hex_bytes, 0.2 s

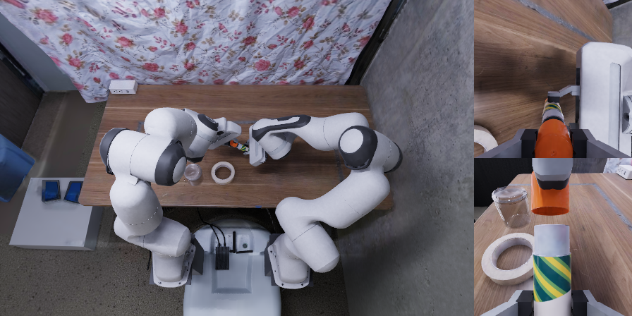R 32 1150 636, -71 70 1, 1 0 100, 26. L -30 1091 638, 71 71 -1, 71 -71 -1, 25. Camera 1257, -1 89 46, 100 1 0

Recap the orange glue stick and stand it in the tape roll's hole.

800800800800800800CD6807803834800800800CF3
